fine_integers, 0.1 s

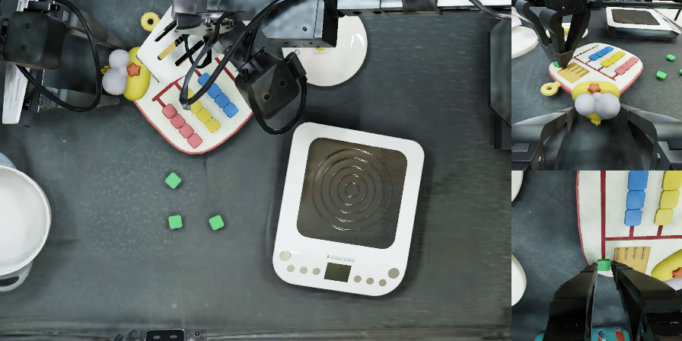R 36 -31 34, 1 5 -100, -66 75 4, 13. L -10 59 17, -14 -87 -47, -99 14 5, 51. Camera -114 -1 884, 0 -11 -99, 0 -99 11
3585,-3052,3416,-11004,29159,728,1259,-969,5875,1749,14498,-16168,8117,5058

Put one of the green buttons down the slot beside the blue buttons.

2543,-3544,3738,-11180,29097,741,0,-965,5859,1759,14484,-16179,8131,1425
